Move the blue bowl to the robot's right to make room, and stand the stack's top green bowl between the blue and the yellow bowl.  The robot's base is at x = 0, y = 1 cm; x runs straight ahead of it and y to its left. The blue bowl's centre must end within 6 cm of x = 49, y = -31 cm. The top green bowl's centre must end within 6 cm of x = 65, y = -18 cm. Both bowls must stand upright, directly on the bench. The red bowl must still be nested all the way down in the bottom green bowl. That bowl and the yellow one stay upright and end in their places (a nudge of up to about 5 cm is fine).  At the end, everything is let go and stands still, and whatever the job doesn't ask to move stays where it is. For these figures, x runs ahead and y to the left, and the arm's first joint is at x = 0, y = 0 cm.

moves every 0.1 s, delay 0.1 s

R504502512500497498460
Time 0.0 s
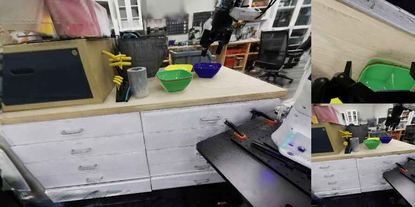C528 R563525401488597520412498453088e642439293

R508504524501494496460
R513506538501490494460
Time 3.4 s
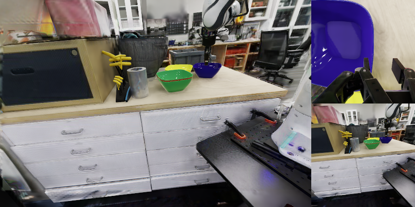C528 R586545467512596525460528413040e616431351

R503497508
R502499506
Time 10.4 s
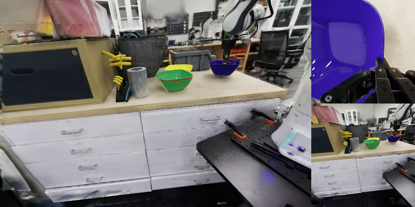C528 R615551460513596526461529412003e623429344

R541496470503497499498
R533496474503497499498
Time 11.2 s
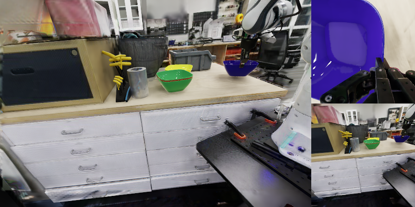C528 R636551449512596526462529412003e629428333

R513509484503498499498
R510509486503498499498
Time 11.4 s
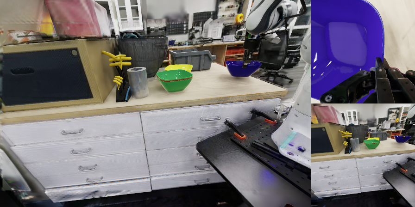C528 R639552447513596526463529412003e629428332

R508508488503498500498
R506505491502498500498
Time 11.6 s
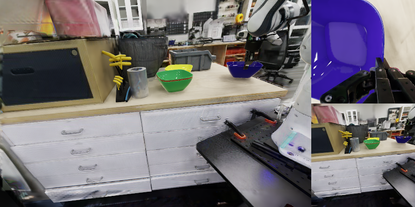C528 R640554446513595527463530412003e630428332

R503505493502498500498
R501507495502498499498
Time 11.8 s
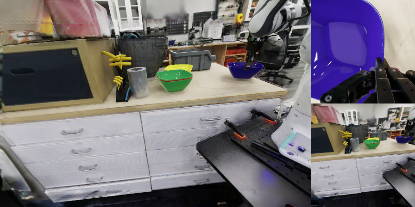C528 R641554445513596527463530412003e630428332

R500509495502498499498
R501511495502498499498
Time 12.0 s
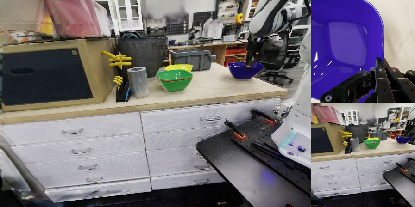C528 R640555445512595527463530412003e630428332

R501510496
R501507496
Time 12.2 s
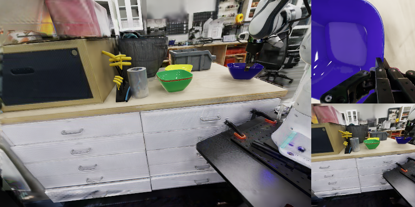C528 R640556445512595527464530412003e630428333

R501504496
R501503496
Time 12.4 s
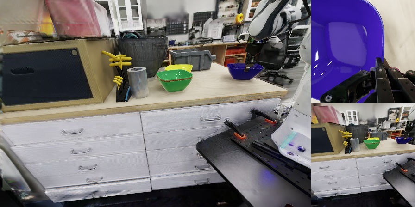C528 R640557445512595527464530412003e630428334

R501503495
R501503495
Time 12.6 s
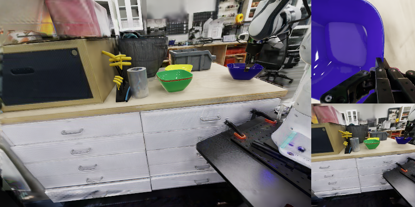C528 R640557445513595528464530412003e630428334

R501503495
R500502496
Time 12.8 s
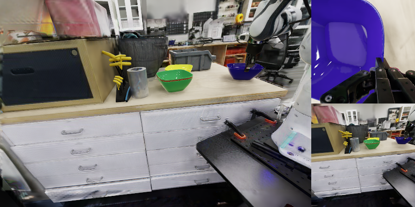C528 R641557445513595529465531412003e630428334

R499501496
R499501497
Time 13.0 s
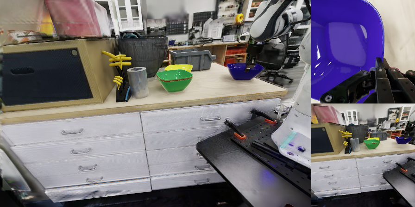C528 R641557445513595529465532412003e630428334

R499500497
R499499498
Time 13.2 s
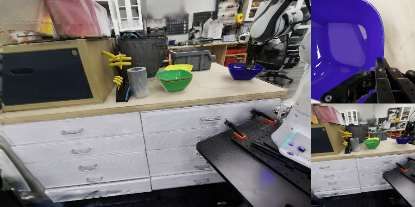C528 R641558445513595529465532412003e630428334

R500499498
hold
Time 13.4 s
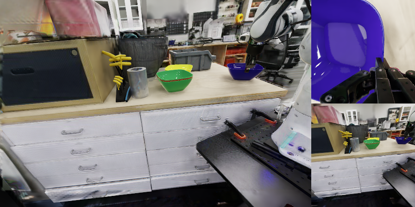C528 R641558444513595529465532412003e630428333

hold
hold
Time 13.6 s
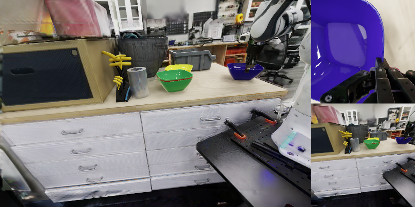C528 R641558444513595529465532412003e630428333

hold
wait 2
R500499501500500500525
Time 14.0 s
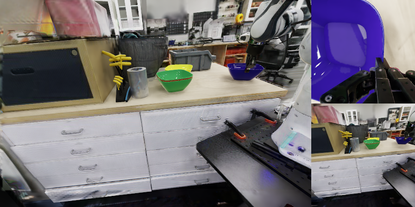C528 R641558444513595529465532412003e630428333

R500499501500500500525
R500499501500500500523
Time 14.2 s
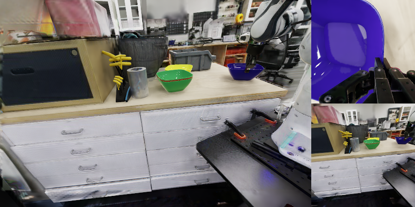C528 R641558444513595529464532412015e630428333

R500499501500500500513
hold
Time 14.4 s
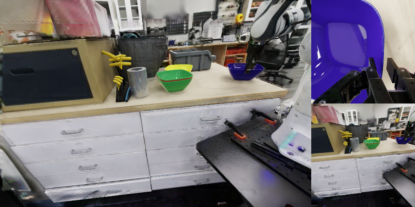C528 R641557444513595529464532412029e630428333

hold
hold
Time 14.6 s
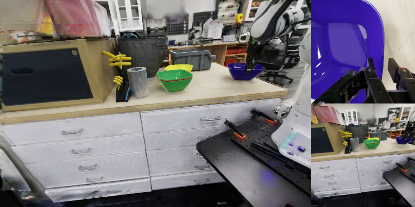C528 R641557444513595529464532412028e630428333

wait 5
R498485496
R496470492
R482456485500498500500
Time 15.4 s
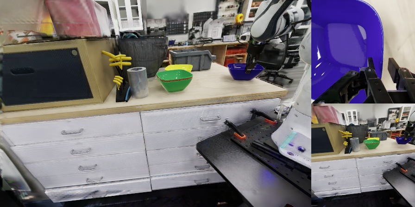C528 R641556443513595528464531412028e630428330

R468447480501496501500
R456459479501494501500
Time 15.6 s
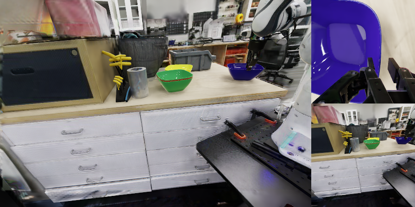C528 R639548442514595528466531411028e631429323

R449474479501493502500
R447490479500493502500
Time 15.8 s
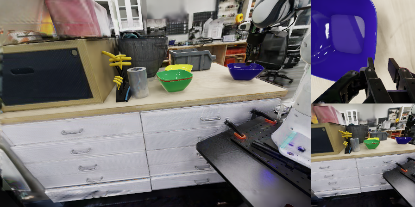C528 R632542439513595529469532410028e632430315

R461500484500495502500
R462503486500495502500
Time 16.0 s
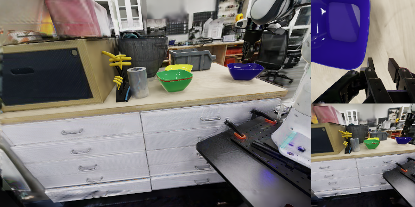C528 R625541437511595530472532409028e633430312

R460502486500495502500
R453501485499494502500
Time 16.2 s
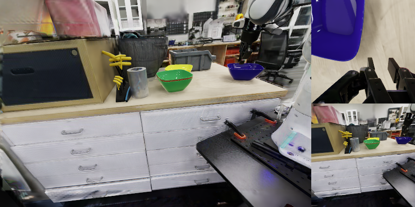C528 R621541435510595530475532409028e633431310

R462501488499496501500
R461500487500495501500
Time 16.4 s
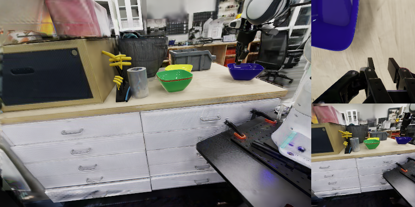C528 R614541434509595530478531408028e633431310

R460500487500495502500
R454500485499494502500
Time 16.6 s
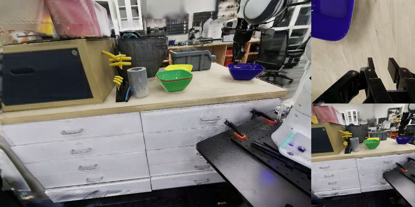C528 R609540433509595531480532407028e634431309

R464501487499496502500
R463500487499495501500
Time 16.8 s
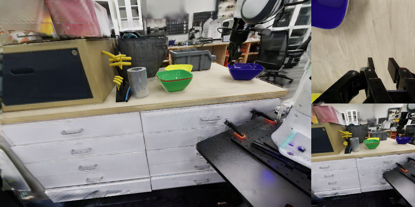C528 R603540431507595531483531407028e634431309

R460500487500495501500
R453500485500494501500
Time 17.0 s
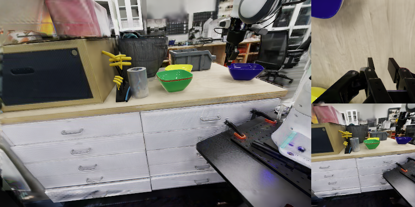C528 R598540430507595531486531406028e634431309

R463501488499496501500
R463501488499495501500
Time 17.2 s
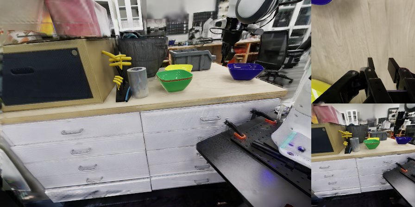C528 R592539427506595531489532406028e634431309

R461500488499495502500
R454499488499494502500
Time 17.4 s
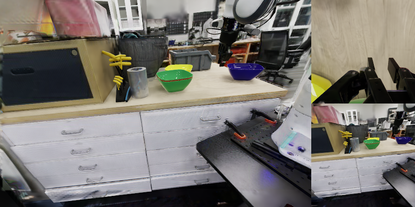C528 R587539426505595531491532406028e635431309

R462499491499496501500
R460499492499495501500
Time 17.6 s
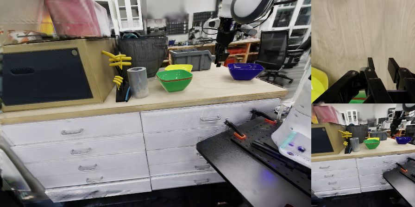C528 R581539424503595532494532405028e635431309

R458500492498495501500
R451500490498494501500
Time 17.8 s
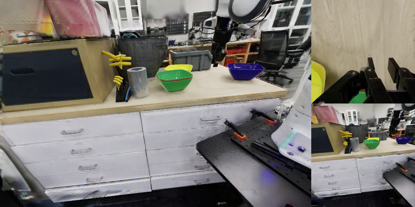C528 R577538422502595532497532405028e635431310

R461502493498496500500
R459503493498495500500
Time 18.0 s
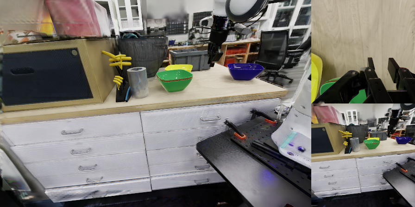C528 R571537420501595533500533405028e634431311

R456503493497495500500
R449502491497494500500
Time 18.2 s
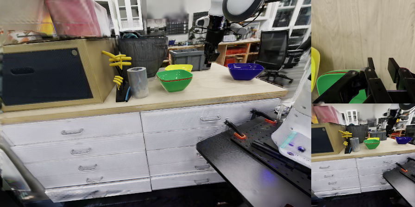C528 R566537419500595533503533406028e633430312

R459503493497496500500
R457504493497496500500
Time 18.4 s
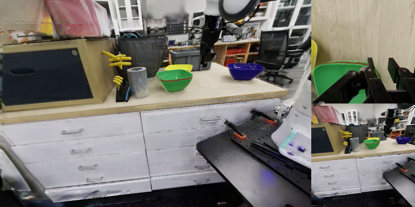C528 R560537418499595532506532406028e632430314

R455504492497495501500
R449503490497494501500
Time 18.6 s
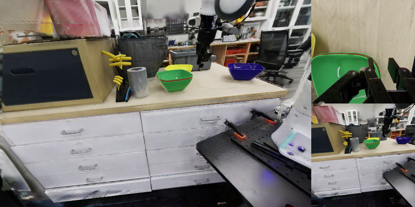C528 R555536417499595532508532406028e631429316

R459504492497495501500
R459505492497496500500
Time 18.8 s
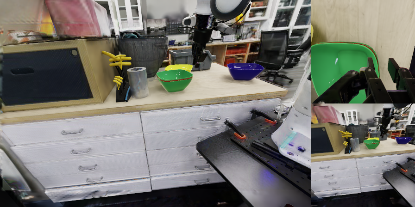C528 R549536415497595532511532406028e629429318

R461507493497496500500
R460507493497496500500
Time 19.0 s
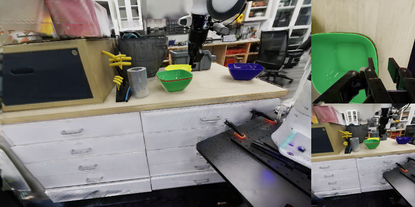C528 R545536414497595532513532406028e628429319

R463507494497496500500
R467507495497497500500
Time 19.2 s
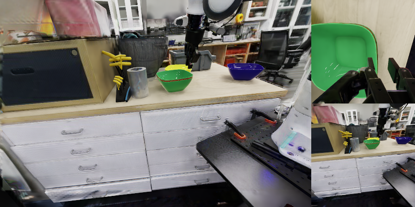C528 R541536413496595532516532407028e626428321

R474507496497498500500
R480510498
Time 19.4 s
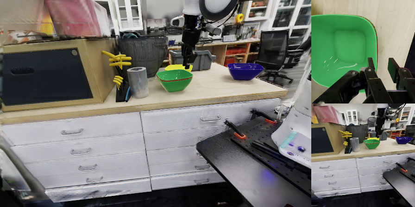C528 R537536412496595531517532407028e624428323

R483512499
R485514500
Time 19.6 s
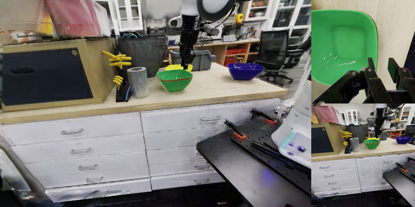C528 R536537412496595531518531407028e623428324

R485515501
R485515502499499501500
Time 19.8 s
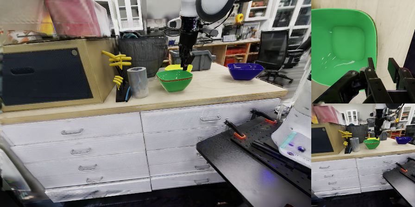C528 R536538412496595530518530406028e623428325

R484515503
R485513503
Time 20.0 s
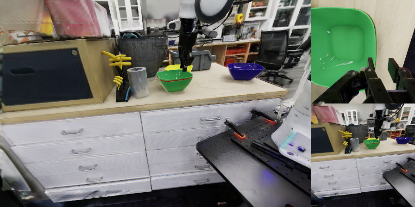C528 R535539412496596529518529406028e622428326

R487510503
R488507504
